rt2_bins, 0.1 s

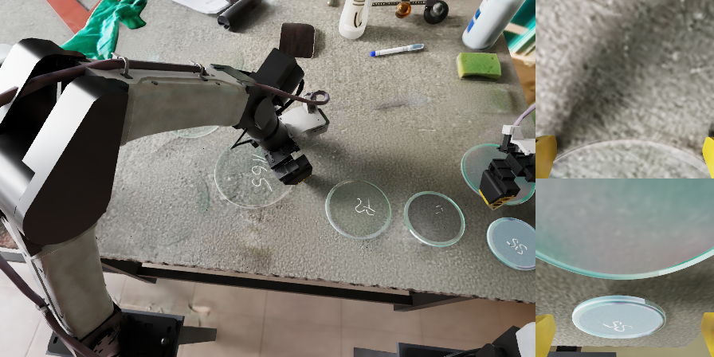R 282 -394 37, -36 -1 -93, 6 -100 -1, 93. L 364 24 13, 19 -32 -93, -85 -52 1, 93. Camera 30 8 556, 45 9 -89, 11 -99 -4

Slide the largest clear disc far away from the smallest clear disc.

0 128 128 128 128 128 128 1 127 130 128 128 128 129 1
